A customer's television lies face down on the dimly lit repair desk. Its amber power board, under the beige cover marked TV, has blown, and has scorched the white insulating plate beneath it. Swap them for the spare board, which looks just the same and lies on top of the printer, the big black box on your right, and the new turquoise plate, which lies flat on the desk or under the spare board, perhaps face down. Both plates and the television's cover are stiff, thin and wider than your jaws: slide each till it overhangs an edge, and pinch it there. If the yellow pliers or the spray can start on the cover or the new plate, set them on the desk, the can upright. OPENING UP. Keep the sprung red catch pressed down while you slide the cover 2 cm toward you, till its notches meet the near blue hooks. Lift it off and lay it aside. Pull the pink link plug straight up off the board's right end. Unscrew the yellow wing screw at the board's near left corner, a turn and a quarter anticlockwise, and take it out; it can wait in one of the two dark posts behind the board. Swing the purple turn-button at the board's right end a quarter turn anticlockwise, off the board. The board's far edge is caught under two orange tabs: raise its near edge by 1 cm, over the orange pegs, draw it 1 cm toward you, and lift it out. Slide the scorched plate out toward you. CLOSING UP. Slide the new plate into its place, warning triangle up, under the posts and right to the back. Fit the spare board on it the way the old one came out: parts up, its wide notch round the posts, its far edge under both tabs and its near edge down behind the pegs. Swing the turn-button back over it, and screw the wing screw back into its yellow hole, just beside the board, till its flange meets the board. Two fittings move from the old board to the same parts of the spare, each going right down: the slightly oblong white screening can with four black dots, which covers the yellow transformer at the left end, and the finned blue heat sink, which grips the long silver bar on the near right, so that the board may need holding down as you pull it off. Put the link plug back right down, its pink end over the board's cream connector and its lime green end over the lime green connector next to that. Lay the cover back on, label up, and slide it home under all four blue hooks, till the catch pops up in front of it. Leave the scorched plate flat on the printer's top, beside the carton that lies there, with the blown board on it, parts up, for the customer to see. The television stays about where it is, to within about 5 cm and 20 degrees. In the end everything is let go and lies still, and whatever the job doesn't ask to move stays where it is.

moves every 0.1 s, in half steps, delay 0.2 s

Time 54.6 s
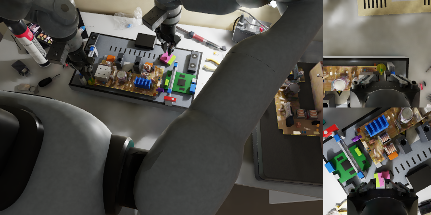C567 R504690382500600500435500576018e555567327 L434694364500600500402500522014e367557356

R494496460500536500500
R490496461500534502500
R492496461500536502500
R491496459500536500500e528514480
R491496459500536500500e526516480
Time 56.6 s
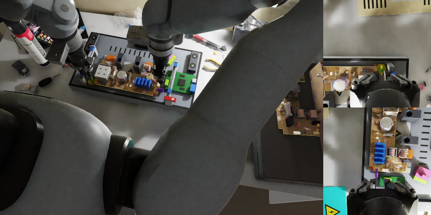C567 R498689355499600500521500598018e552549322 L433694363500600499402500522014e367557356

R506498499
R506500501
R504502499
hold
hold
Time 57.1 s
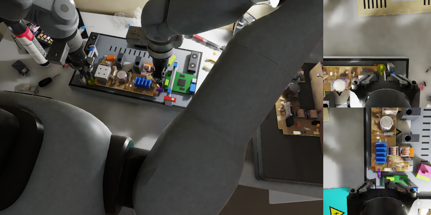C567 R498688355500600500522500598018e549546322 L433694363500600499402500522014e367557356

hold
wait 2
R500518502 L502504500
R500534502 L502508500
R500532498 L502508500
R500526500e459488521 L500508502
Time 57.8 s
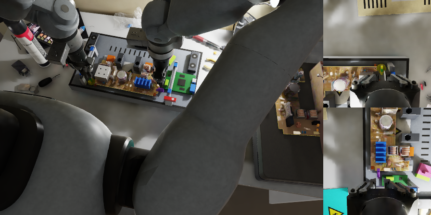C567 R498692355500600500522500597018e547547324 L434695363500600499402500522014e367557356

R498524502e447480521 L500510502
R507520505 L500510502
R505516503 L500508500
R500516502e470494513 L500506502
R500512500e466488511 L500504500
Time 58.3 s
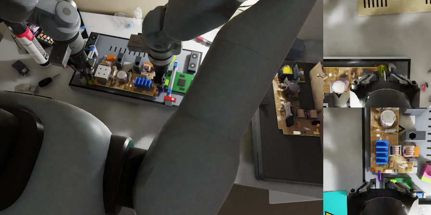C567 R498697354500600500522500597018e541547328 L434697363500600499402500522014e368559357

R505504503 L498508502
R503500503 L498512500
R499500504 L498514500
Re488492502 L500508500500500498486
Re488492502 L500502502500500500486
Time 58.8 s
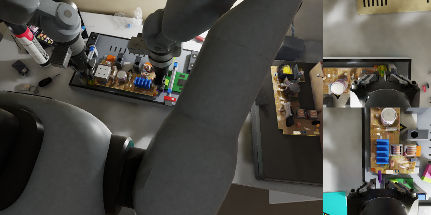C567 R498699355500600500522500598018e538546329 L434699363500600500403500522010e368560357

L500500500500500500493
hold
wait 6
L502500500500454498496
L502500500500410498496
L502498500500396500496
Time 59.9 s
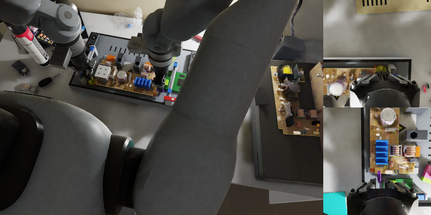C567 R498699355500600500522500598018e537545329 L434699364501600500400501499004e367562358

L502498500500396500496
L502500500498396500496
L500500500498394498496
L500500498500394498496
L502500498500396500496
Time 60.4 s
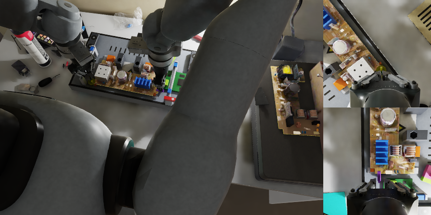C567 R498699355500600500522500598018e536545329 L434699364502600500443501418005e365565358

L496498501501432504495e589402504
L496498501501458504496e557440500
L496498499500486502496
hold
hold
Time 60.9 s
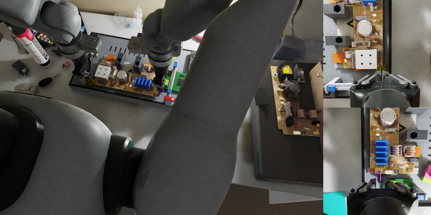C567 R498699355500600500522500598018e536545329 L434699365501600501477501403004e372557358

hold
hold
R500500500500502500482 L498500498498500500514
R500500500500502500482 L498500498498500500513
R500500500500500500489 L498500500500500500510
hold
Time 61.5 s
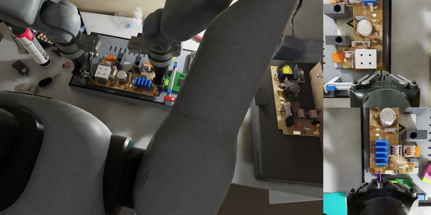C567 R498699355500600500523500597005e536545329 L434699364501600500477500403014e372557358

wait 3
L504502499
L508502498
L506492499e534468497
L504486499e541454491
L499484504
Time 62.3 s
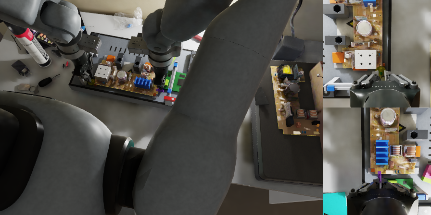C567 R498699355500600500523500597005e536545329 L434699364502600499478500402016e374555357

L498488498
L500488498e535464491
L502488498e544456487
Re492494500 L498486502
Re492494500 L498492498
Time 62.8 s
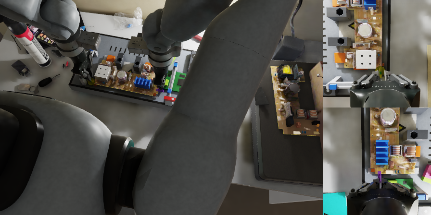C567 R498699355500600500523500597005e536545329 L435695364501600500478501403016e381547355

L500498498500544500500e545470488
L500500498500590500500e555466488
L496498499501606504496
L495500495500604502500
L497500497500606502500e498500500
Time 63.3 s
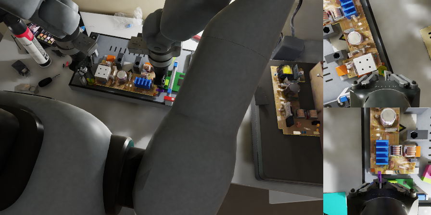C567 R498699355500600500522500597005e536545330 L435694365502600501425502434014e389540353

L495500495500604502500e477510505
L503502493498602500500
L502500491498604500500
L499500496500604500500e475512505
L497500497500604502500e453522510
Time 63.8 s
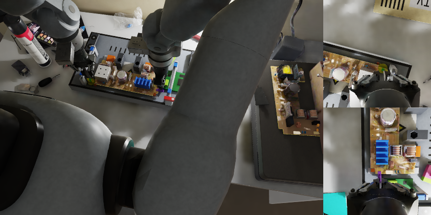C567 R498699355500600500523500597005e535545330 L435694364501600500404501526012e389540352

L503502493498602500500
L507500492498604500500
L501500496498604500500
L499500494498602500500e494500499
L499500496500604500508
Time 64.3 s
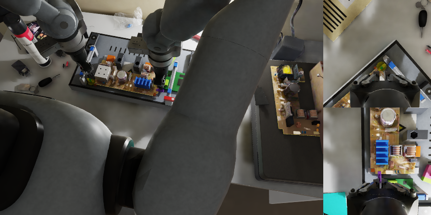C567 R498699355500600500523500597005e535545330 L434694363500600500459500591012e386541353

L497500497500604500508
L497500497498562500506
L497500497498516502500
hold
hold
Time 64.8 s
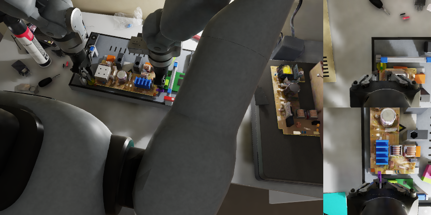C567 R498699355500600500523500597005e535544330 L433694363500600499522501597019e388539352

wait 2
R500498500500454500496 L502500500500484500500
R500498500500410500496 L500500500500468500500
R502500500500394500496e502502500 L500500500500464500500
R502500500500394500496e524512497 L502502498500464500500
R500498500500394500496 L503502497500464498500
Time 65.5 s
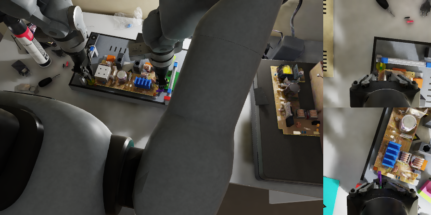C567 R498699355500600500461500592005e531543330 L434694363500600500501500600020e386540353

R500498500500394500496 L501502496500464498500
R500500502500394498496e524512497 L499500496500464500500e508496498
R500500502502394498496e552526493 L499500496498464500500e516492497
R500500500500444502496 L500500500500466500500
R500500500500488500496 L498502502500464500500
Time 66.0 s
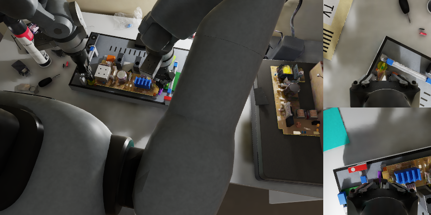C567 R499699354500600500403500523005e534544330 L434694362500600499468501595020e385542353

R500500502500500500514 L500502500500464500500
R500500502502500500514e538522494 L502502500500464500500
R500500500500500500512e543526493 L502500502500464500495
R496502489 L502500500500464500495
R499500494 L502500502502464500495
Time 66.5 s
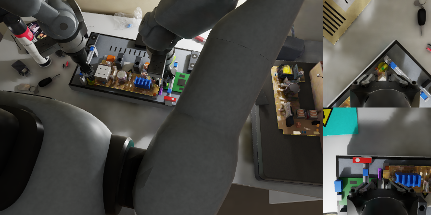C567 R499699355500600500402500521017e540547329 L435694362500600499438500579017e385542353

L502502500500464500500e483512506
Re529520494 L502502498500464498500e477516507
Re533522493 L502502500500462498500
L502500500500464500500
L502500500500464500500
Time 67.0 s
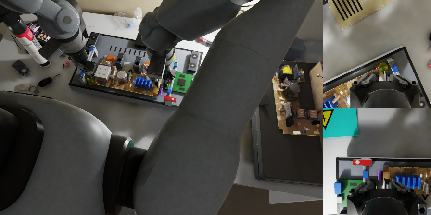C567 R499699355500600500402500521017e543550328 L435694363500600500415501553014e383544354

L502500500500464500500e481516506
L502502500500464500500e477518507
Re518514496 L502502500500464498500
Re518514496 L502500502500464498500
L500500502500478500500
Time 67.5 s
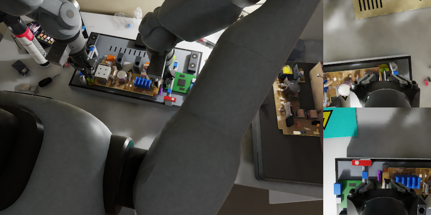C567 R499698355500600500402500521017e545551328 L436694362501600500403501523014e380546355

L500500502500494500500
hold
hold
hold
hold
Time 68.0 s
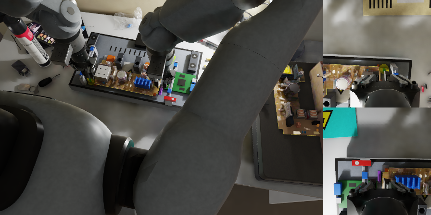C567 R499698355500600500402500521017e547552327 L436694363501600500401501517014e380547355

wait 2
R500480500 L500506500
R500460500 L500510500
R499448504 L500514500
R499448504 L498518500
R500464502500514508500 L498520500
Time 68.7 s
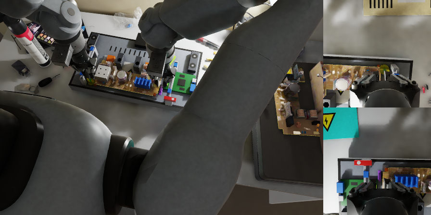C567 R499693354500600499402500521017e549550324 L436696363501600499401501517014e380548356

R502480502497528517500e557512461 L498522500
R508488498496534519500e569524457 L498520500502500502486
R500500500500500500500 L500500500500500500500
R500500500500500500500 L500500500500500500507
R493498495499504504500 L500498498500500500514
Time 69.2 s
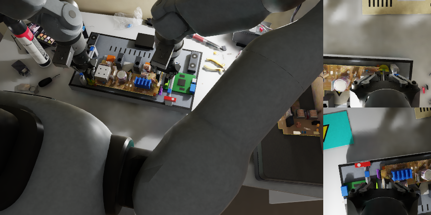C567 R499687354492600498406493533017e557549317 L436697363501600500401501517001e380549356

R504498501499506504500 L496498501500500502512
L494502499
L496502499
R503498503499514506500 L496492499500500500487
R505496505499524513500 L496482499500500500486
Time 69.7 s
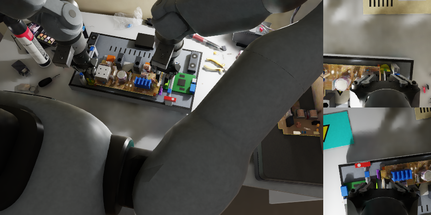C567 R499687354491600498407492535017e559549316 L436696363501600500401501517013e380548356

R511492506497530517500 L498476498500500500493
R509490502496534519500 L500476498
R511490502496536519500 L500492498500500500512
R510490500496534519500 L498510498500500500512
R508490500494534520500e552532448 L497512497500500500510
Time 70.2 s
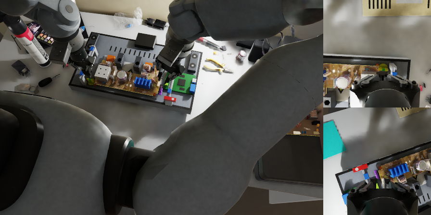C567 R500685354475597499421481558017e567553309 L435692363500600500401500517001e379546355

R508490498494534520500e550536446 L500504500
R506492501494536522500
R504490501496536521500
R507492496496534519500
R507492494494534520500
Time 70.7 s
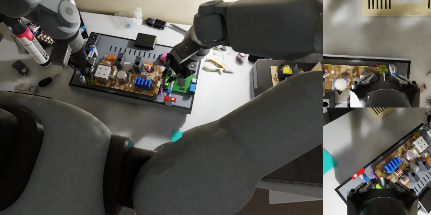C567 R501682354457590506450471581017e579560294 L435694363500600500401500517011e379546355

R508490498494534522500
R508490498494534522500e533540436
R508492498494534520500e531544432
R503490497494534520500
R503488497496534521500
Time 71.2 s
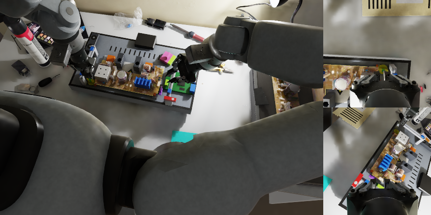C567 R503680354446583515479469593017e585567281 L435694363500600500401500517011e379546355

R505490497496534521500
R507492494494534522500
R505492497494534520500
R505492497494534520500
R505492495494534522500
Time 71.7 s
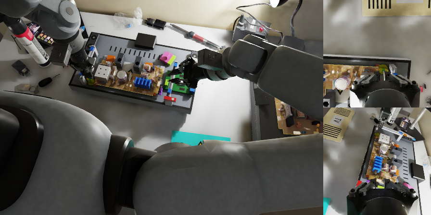C567 R504677354439573530513472595017e589576265 L435694363500600500401500517011e379546355

R507492494494534522500e501540430
R505492495494534522500
R503490497494534522500
R505490497494534520500
R505492495494534520500
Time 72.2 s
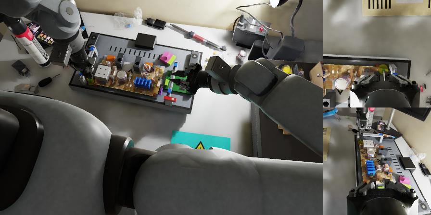C567 R506674354438562548549483586017e589585247 L435694363500600500401500517011e379546355

R505492493494534522500
R510498488494534518500
R515502483493534516500
R518510472490534512505
R527518462488534509505e472512428
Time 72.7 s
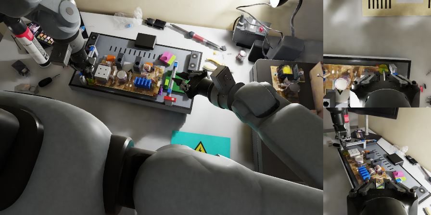C567 R510673352446556563574496567018e585590231 L435694363500600500401500517011e379546355

R531524455486532503509e469504429
R538530449484530499507
R525520464490522500505
R527520464490520500508
R535528454487524497507
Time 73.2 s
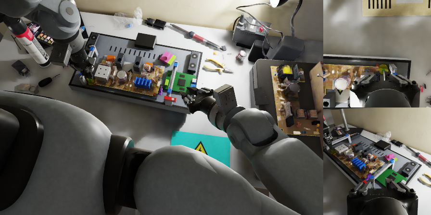C567 R517678343461562568588503548027e579593216 L435694363500600500401500517011e379546355

R536526458487522497505
R532526456487522499508e479482470
R539530455487526497507e480478472
R531528455487522497505
R531526455487522497508
